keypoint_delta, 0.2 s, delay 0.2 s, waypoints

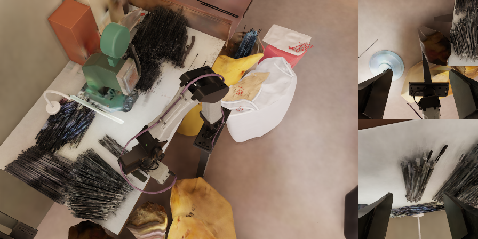R -171 1071 350, -25 97 5, -56 -10 -82, 77. L -406 800 23, -42 88 21, 45 0 89, 87. Camera 1121, 0 90 43, 100 0 0

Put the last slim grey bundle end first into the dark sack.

R495503500508500507495502505 L500500500503500504498500496
